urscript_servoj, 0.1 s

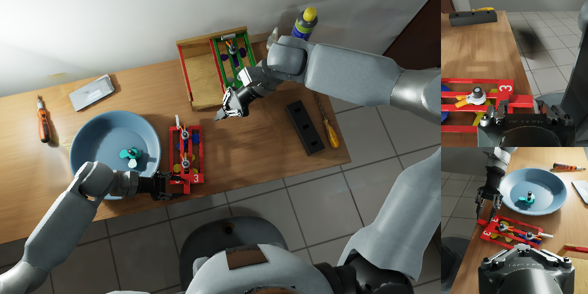R joints -132 -58 76 91 72 -3 -48, 453 -10 205, -13 63 -77, 98 20 0, 0. L joints 51 -22 16 -105 -26 4 60, 295 129 42, -13 -75 -65, -99 14 3, 44. Camera 160 34 1109, 22 -4 -97, -19 -98 0
servoj([-2.2973, -1.0163, 1.3231, 1.5865, 1.2502, -0.0467, -0.8447]) # right
rq_move(255) # right
servoj([0.8858, -0.3768, 0.2710, -1.8319, -0.4511, 0.0620, 1.0460]) # left
rq_move(144) # left

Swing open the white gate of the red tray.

servoj([0.8512, -0.3940, 0.2617, -1.8158, -0.4542, 0.0835, 1.0735]) # left
rq_move(255) # left
